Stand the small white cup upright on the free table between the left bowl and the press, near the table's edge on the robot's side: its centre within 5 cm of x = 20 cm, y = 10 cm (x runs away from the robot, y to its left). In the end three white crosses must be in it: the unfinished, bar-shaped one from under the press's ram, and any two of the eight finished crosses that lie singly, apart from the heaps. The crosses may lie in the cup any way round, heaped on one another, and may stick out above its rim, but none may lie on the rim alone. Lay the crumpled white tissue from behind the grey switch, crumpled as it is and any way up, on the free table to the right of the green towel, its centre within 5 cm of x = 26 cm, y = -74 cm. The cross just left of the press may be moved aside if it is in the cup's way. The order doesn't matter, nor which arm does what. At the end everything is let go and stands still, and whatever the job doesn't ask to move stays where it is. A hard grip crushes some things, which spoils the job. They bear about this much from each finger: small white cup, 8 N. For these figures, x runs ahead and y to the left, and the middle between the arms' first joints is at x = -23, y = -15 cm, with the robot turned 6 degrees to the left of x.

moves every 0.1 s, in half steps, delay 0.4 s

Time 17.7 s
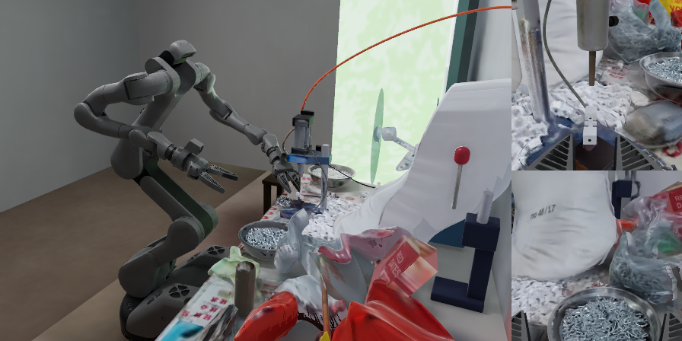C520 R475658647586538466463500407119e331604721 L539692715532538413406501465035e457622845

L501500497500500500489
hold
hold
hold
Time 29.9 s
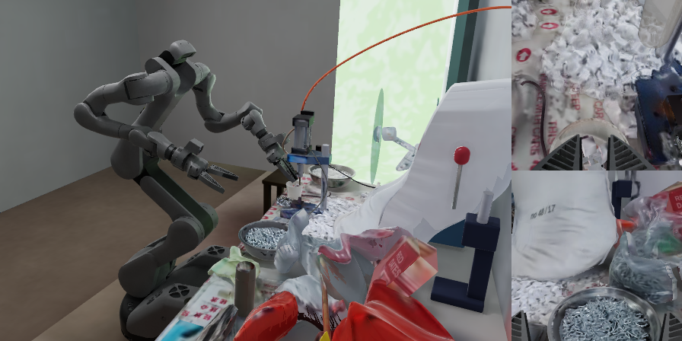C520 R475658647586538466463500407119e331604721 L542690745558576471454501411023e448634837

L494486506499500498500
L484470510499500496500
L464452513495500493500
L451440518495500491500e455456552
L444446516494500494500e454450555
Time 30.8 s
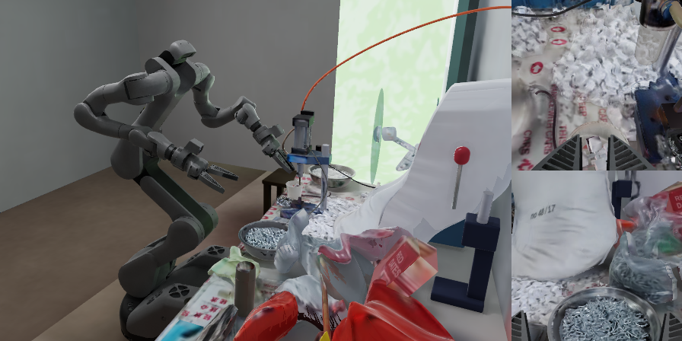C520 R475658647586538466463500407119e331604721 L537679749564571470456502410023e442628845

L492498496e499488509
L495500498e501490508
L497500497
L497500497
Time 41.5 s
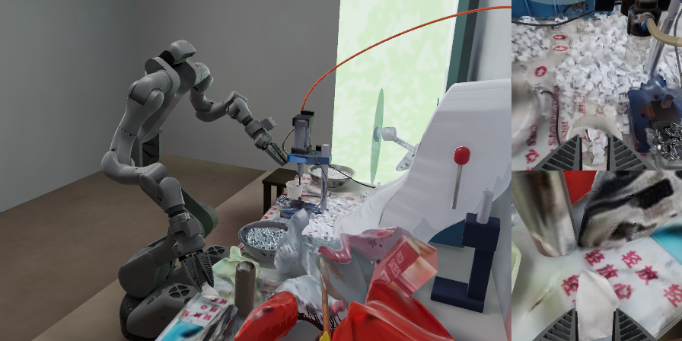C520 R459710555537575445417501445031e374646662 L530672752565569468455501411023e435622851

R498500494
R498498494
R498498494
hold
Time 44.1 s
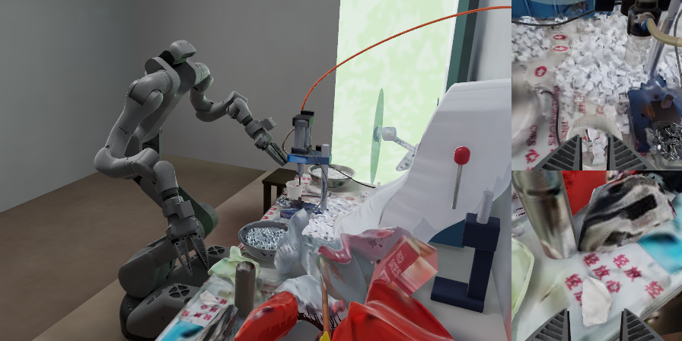C520 R453697561537575445416501445046e368644663 L530672752565569468455501411023e435622851

hold
hold
hold
hold
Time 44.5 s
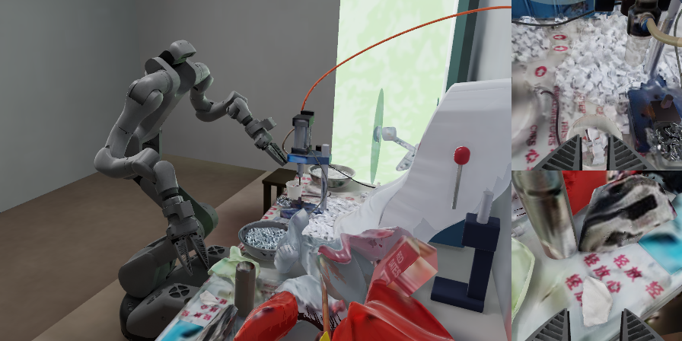C520 R453697561537575445416501445046e368644663 L530672752565569468455501411023e435622851

hold
hold
hold
hold
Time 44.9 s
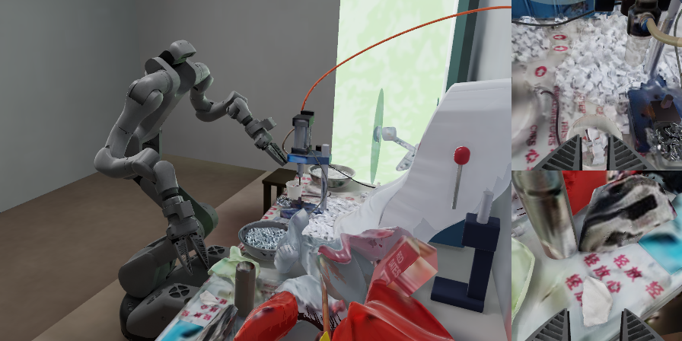C520 R453697561537575445416501445046e368644663 L530672752565569468455501411023e435622851

done
